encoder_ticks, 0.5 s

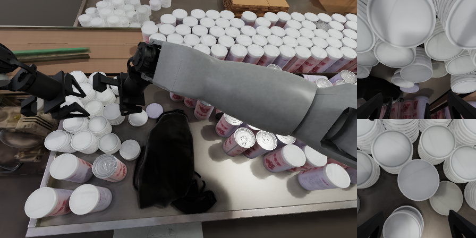R joints -52 -28 78 83 -12 -29 50, 558 75 95, -2 53 -85, 99 13 6, 74. L joints 70 58 -100 -99 -136 -34 -31, 540 185 124, 11 -39 -91, 96 28 0, 75. Camera 259 -60 550, 45 -9 -89, -8 -100 6
1462,1732,2933,2990,1911,1714,2614,74,2842,2710,911,923,495,1664,1700,75

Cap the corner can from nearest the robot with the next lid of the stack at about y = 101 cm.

1499,1773,2890,2890,1851,1871,2657,73,2842,2710,911,923,495,1664,1700,74
